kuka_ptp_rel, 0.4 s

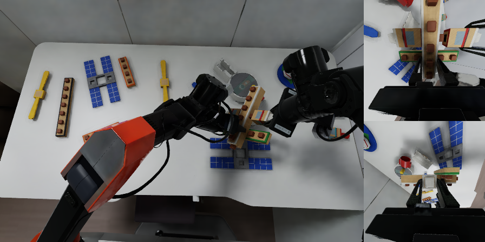R joints 13 117 -103 60 5 128, 376 -194 176, 15 12 -98, -93 36 -10, 31. L joints -43 139 -102 7 -34 -37, 357 -126 117, 2 -81 -59, -31 -57 76, 31. Camera 178 23 690, 32 2 -95, 8 -100 0

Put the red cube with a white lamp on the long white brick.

R: PTP_REL {A1 0.35, A2 0.52, A3 -0.39, A4 -0.28, A5 0.25, A6 0.26}
R: GRIP(0.0)
L: GRIP(0.0)
